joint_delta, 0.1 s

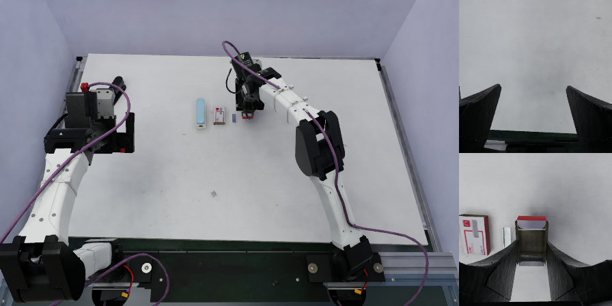R joints 28 141 125 -45 11 23, 510 -60 52, 52 4 -85, 4 -100 -2, 39. L joints 1 67 60 -43 1 1, 294 315 175, 64 1 -77, 1 -100 0, 94. Camera -175 12 948, 49 -1 -87, 0 -100 1

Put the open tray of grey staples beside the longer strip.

R495508496502500500494 L500500500500500500501
